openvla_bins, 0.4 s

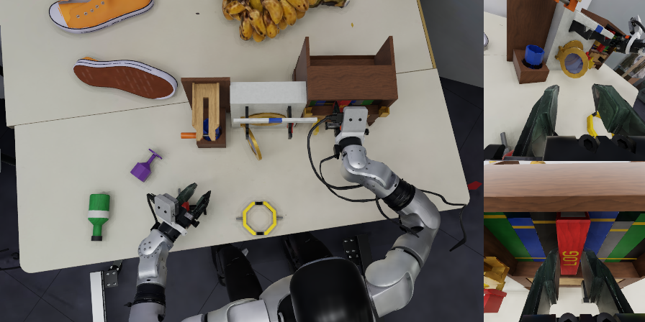R 238 -133 994, -4 -85 52, 100 -3 1, 22. L -95 67 982, 58 -76 31, 77 39 -50, 41. Camera 1106, 0 -20 -98

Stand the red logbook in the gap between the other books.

128 129 129 127 129 128 115 128 128 128 128 128 128 129
